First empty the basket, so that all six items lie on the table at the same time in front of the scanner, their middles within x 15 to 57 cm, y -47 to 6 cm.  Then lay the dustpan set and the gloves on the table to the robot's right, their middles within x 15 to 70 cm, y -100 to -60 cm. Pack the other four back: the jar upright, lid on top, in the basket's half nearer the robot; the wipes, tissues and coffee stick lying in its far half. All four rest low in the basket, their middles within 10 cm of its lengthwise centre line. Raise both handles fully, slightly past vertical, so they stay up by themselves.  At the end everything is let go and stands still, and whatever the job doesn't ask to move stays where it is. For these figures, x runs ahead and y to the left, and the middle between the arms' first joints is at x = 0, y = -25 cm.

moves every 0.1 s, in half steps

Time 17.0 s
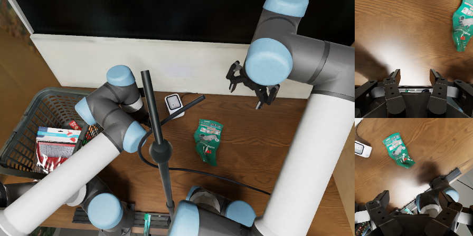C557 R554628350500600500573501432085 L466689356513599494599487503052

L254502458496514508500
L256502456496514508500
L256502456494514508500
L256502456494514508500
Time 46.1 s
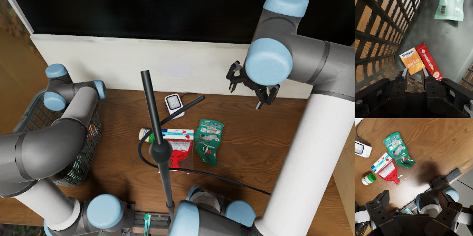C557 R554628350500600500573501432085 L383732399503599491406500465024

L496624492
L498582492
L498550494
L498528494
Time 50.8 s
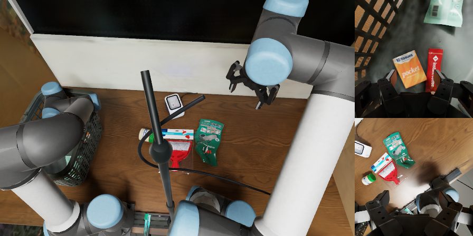C557 R554628350500600500573501432085 L375748389509598485410502457067

L508480504478452482505
L508484504478452482500
L508486504476450482500
L508488504476452482500
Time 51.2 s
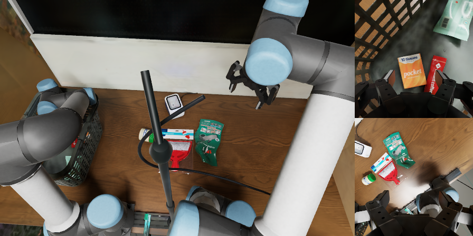C557 R554628350500600500573501432085 L376747389520596478420503440070

L508488504478452482500
L508490504480458484500
L506492504482462486500
L504494504486470488500
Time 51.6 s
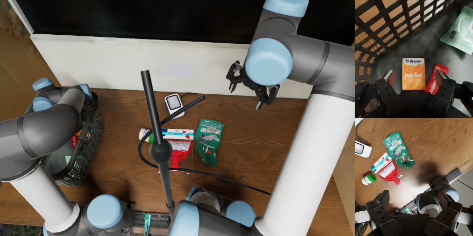C557 R554628350500600500573501432085 L377747389530592474432502427070

L504496504490478492500
L502496504494486494500
L502496504496492496500
L500498504
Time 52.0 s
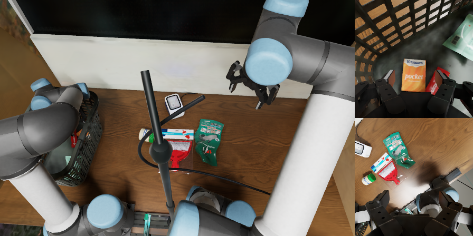C557 R554628350500600500573501432085 L377747389535590473437501422070

hold
L500500500
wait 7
L502514502500502500500
L502530502502504500500
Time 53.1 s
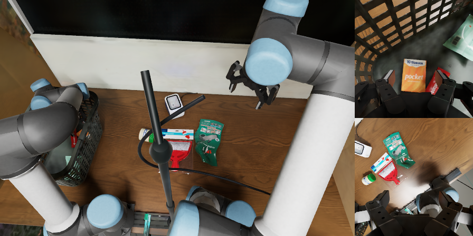C557 R554628350500600500573501432085 L377747389535590473438501421070

L502550502
L504566502
L504566502
L504562502
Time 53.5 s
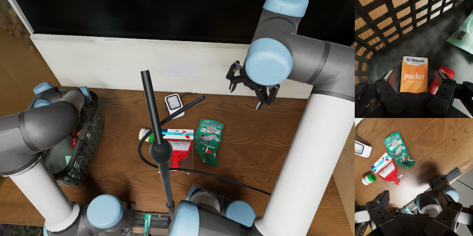C557 R554628350500600500573501432085 L377754389535590474437502422070

L502546500
L502532500
L502518500500502498460
L502510500500502498460
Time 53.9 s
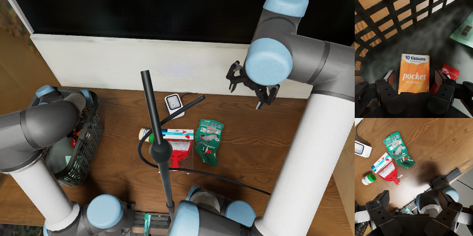C557 R554628350500600500573501432085 L377758389535590474437502422070

L502506500500502500460
L502504500
L502504500500502500460
L500504500500502500460
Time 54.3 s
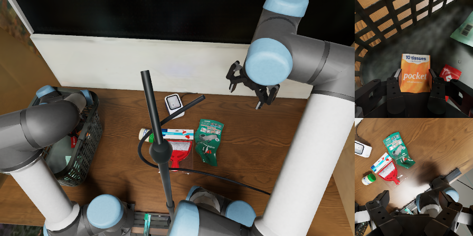C557 R554628350500600500573501432085 L377758389535590474437502423044

L500502500500502500460
L500500500500500500460
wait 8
L500480500
L500460500
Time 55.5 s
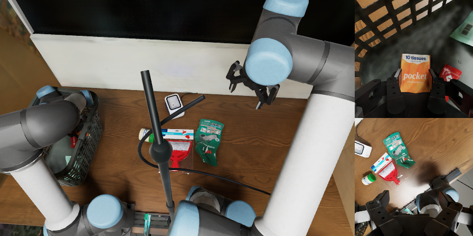C557 R554628350500600500573501432085 L377758389535590473436502423044

L500408500
L500358502
L500310504
L500278504
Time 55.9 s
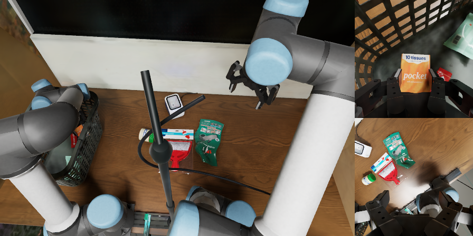C557 R554628350500600500573501432085 L377745389535590473436502423044

L500258502
L500248502
L508244498
L516242494
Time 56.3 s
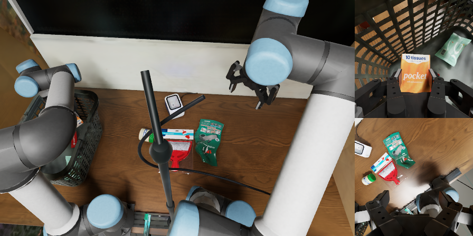C557 R554628350500600500573501432085 L377717389535589473436502423044

L540264484
L562288474500502500490
L602332457502520500490
L636368445502538500490
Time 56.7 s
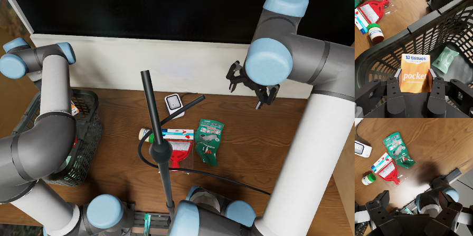C557 R554628350500600500573501432085 L384692387535589472434502425044

L669420431502550500490
L693462420502558500490
L709500412502560500490
L717526408502560500490
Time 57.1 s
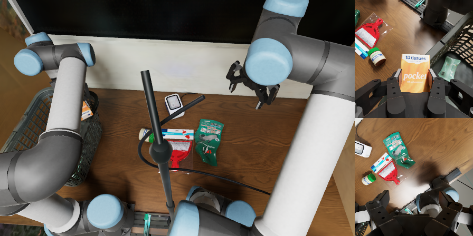C557 R554628350500600500573501432085 L407686379528590465419502441043

L719542406502560500490
L719550406502558500490
L715564406500560500490
L711576408500562500490
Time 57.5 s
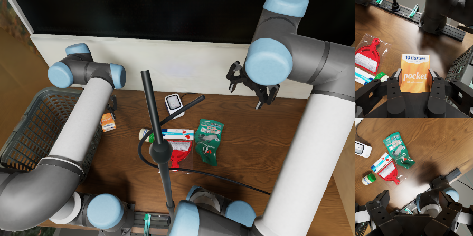C557 R554628350500600500573501432085 L433692368518590459407502463043

L693600416500560500490
L675622423502556500490
L644656437502546500490
L618684447502536500490
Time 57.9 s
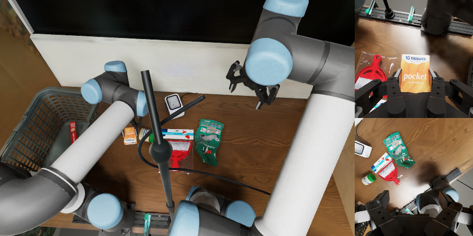C557 R554628350500600500573501432085 L455706359508590456401502486043

L580708461502528500490
L550726474500522500490
L528730484500518500490
L512730490500516500490
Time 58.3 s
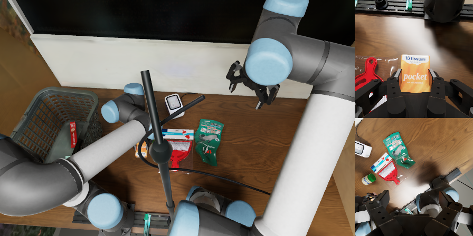C557 R554628350500600500573501432085 L463733356503590456400502497043

L504704492500514500490
L500678494500512500490
L498638496500508500490
L498606498
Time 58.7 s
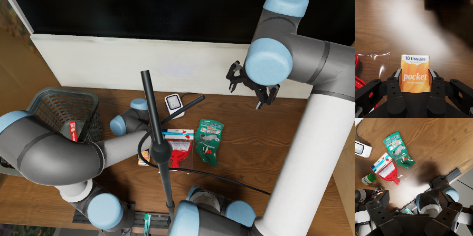C557 R554628350500600500573501432085 L463755355501590456400502502043

L498580498
L500562500
L500542500
L500526500
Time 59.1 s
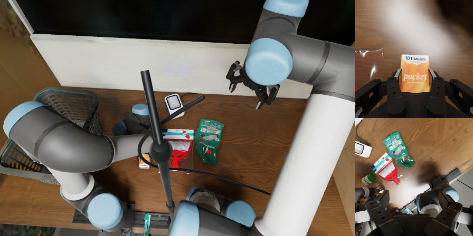C557 R554628350500600500573501432085 L463763355501590456400502503043

L500514500502500500516
L500506500502500500516
L500502500502500500516
L500500500500500500516
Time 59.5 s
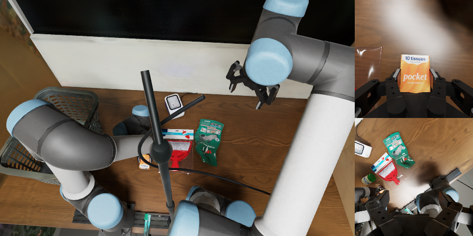C557 R554628350500600500573501432085 L463765355501590456400502503053

L500498500500500500512
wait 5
L502498502
L502498504
hold
hold
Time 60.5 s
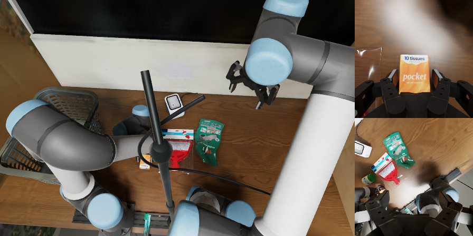C557 R554628350500600500573501432085 L463765355500590456400502503059

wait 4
L500482498
L500462498
L500410498500498500500
L500362500500496500500
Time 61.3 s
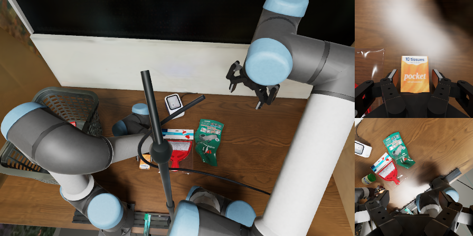C557 R554628350500600500573501432085 L463760355501590456400502503059

L500316500502494500500
L500286500502492500500
L498266498502490500489
L496256498504488500489
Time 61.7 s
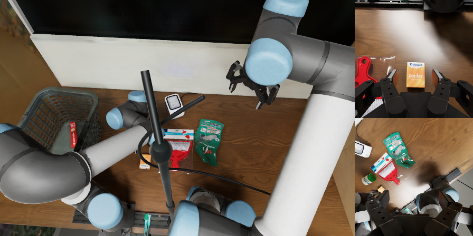C557 R554628350500600500573501432085 L463736356502590457400502500059

L480256502504488500489
L464256506504486500490
L434282517504484500500
L408306525504482502500
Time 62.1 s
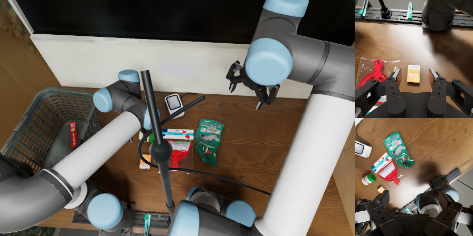C557 R554628350500600500573501432085 L460708357504591458400502494048

L364346539506476502500
L330378551506472504500
L300418562508470504500
L283448568508468504500
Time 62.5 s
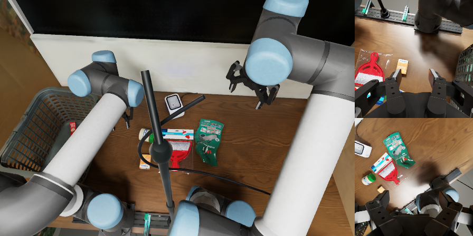C557 R554628350500600500573501432085 L442692363508592461401501484048

L271472570508470504500
L265486572506470504500
L263494574506470504500
L261498574506470504500
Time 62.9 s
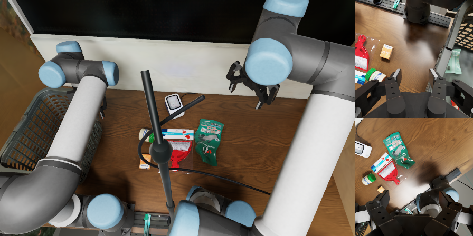C557 R554628350500600500573501432085 L414689372511593465404501471048

L261508574506470504500
L261518574506470504500
L277544570508470504500
L292568564508468506500
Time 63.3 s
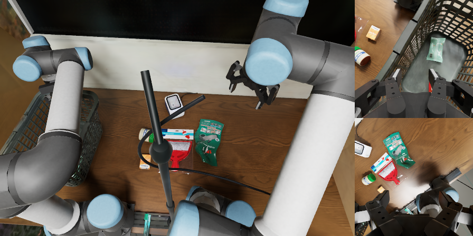C557 R554628350500600500573501432085 L387691381514594470409500460048

L322612555506476504500
L350648545504484504500
L390686533502490502500
L424714521
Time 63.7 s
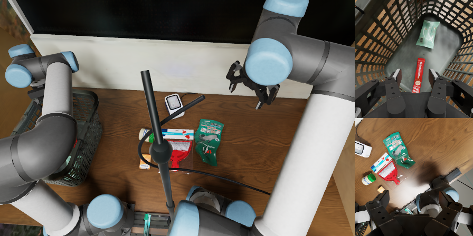C557 R554628350500600500573501432085 L368707387515595473412500452048

L454732510
L476742502
L488726498
L496708496
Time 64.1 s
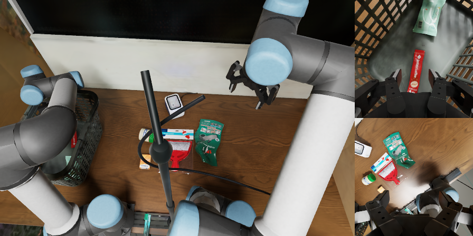C557 R554628350500600500573501432085 L364734389515595474413500451048

L498664494
L500626494
L500582494
L500550494
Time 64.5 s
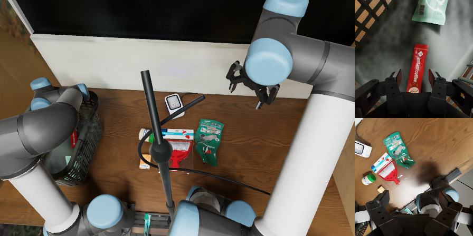C557 R554628350500600500573501432085 L363750389515595474413500451048

L500528494
L500516494
L500510496
L500504496
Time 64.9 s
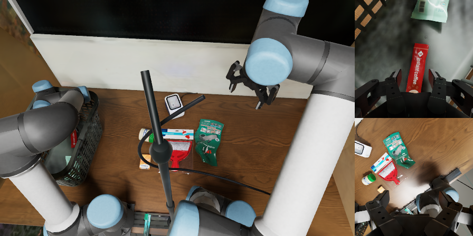C557 R554628350500600500573501432085 L363753388515595473413500451048

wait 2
L500496500
L500496502
L500496502
L500496502
L500496502
L500496504
L500496504
L500498502
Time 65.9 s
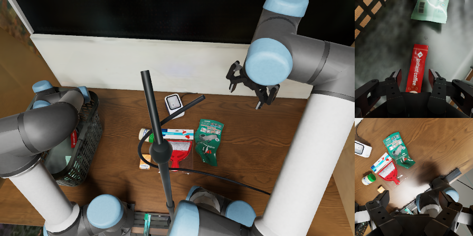C557 R554628350500600500573501432085 L363753388515595473413500451048

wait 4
L498506502500512498500
L496510504502524496500
L494524504502528496500
L492538504502530496500
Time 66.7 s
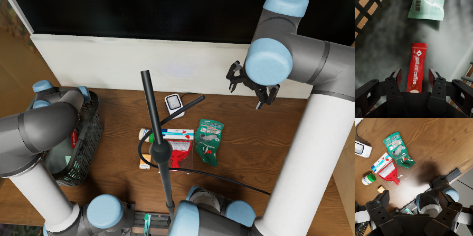C557 R554628350500600500573501432085 L363754389514595473409501457048

L494548504502522496500
L496552500500516498500
L500544498498510498500
L500532498
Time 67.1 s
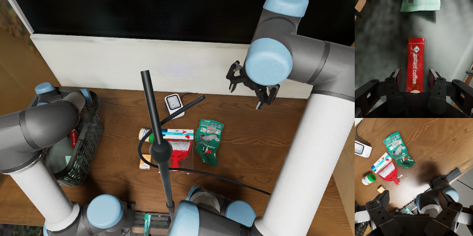C557 R554628350500600500573501432085 L362758389513595473407503464048

L502522496498502500460
L502514496498502500460
L502510496498500500460
L502508496
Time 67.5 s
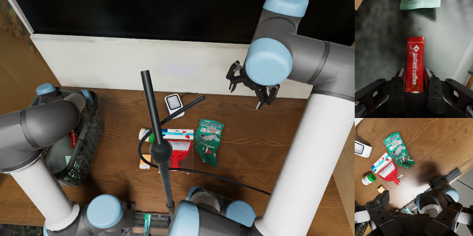C557 R554628350500600500573501432085 L362760389513595473406503465032

L502508496498500500467
L502506496498500500470
L502506496498500500470
L502504496500500500470
L502504496
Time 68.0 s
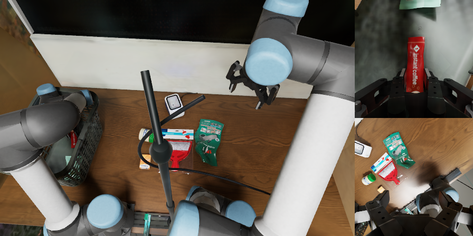C557 R554628350500600500573501432085 L362760389513595472406502465030

L502504496
L502502496
L502502498
hold
hold
L502502496
L502502496
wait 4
L502482498
L502464496
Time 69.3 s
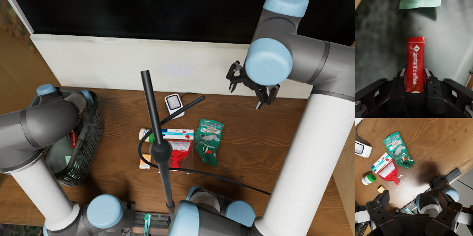C557 R554628350500600500573501432085 L362760389513595473406502465029

L502412496
L500364500
L500318502
L500286502
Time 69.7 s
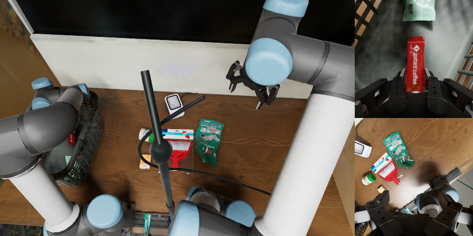C557 R554628350500600500573501432085 L362747389513595472406502465029

L502266500
L506256500
L526256498
L546262496
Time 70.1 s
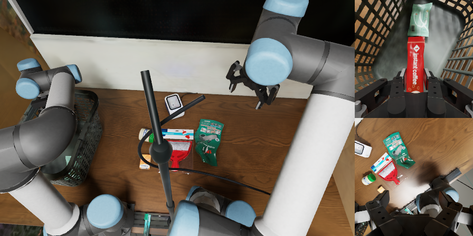C557 R554628350500600500573501432085 L363719389513595472406502465029

L582288491500506500490
L610314489500512500490
L652354485500520500490
L684386483502528500490
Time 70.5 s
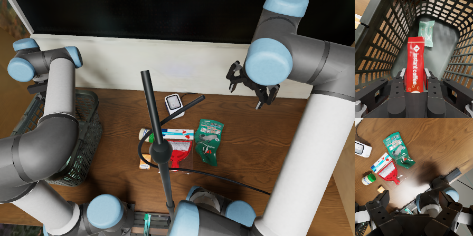C557 R554628350500600500573501432085 L375697388511595471405502469029

L710424480502530500490
L726452478502532500490
L734484476502532500490
L738504476502534500490
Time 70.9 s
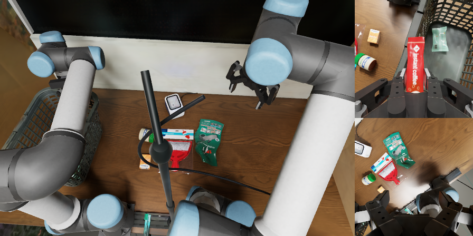C557 R554628350500600500573501432085 L401690387507595470402502482029

L724538476500534500490
L706564478500534500490
L674608481500526500490
L648644483500520500490
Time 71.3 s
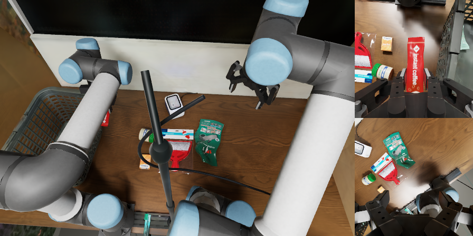C557 R554628350500600500573501432085 L427698385503595470400502496029

L606680485502514500490
L574706489502510498490
L544724492500508498490
L524734494500506498490
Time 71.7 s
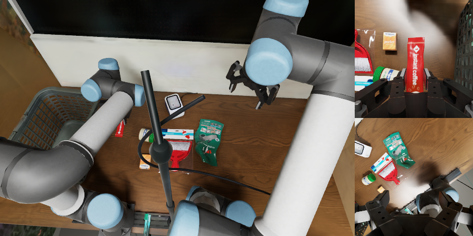C557 R554628350500600500573501432085 L437721384502595470400502501029

L512734494
L506730494500506500490
L502700494
L500674494
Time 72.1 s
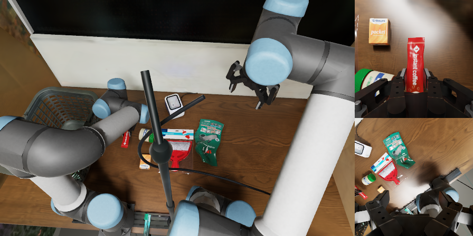C557 R554628350500600500573501432085 L438748384501595470400502503029

L500634494
L500604496
L500578496
L500562496
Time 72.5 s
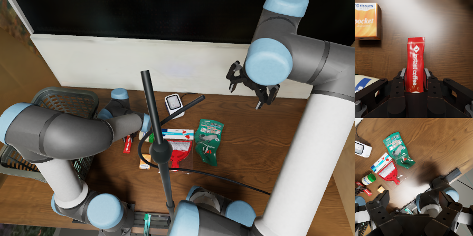C557 R554628350500600500573501432085 L438762383501595470400502504029

L498542498
L498526498
L500514498500502500517
L500508498500500500517
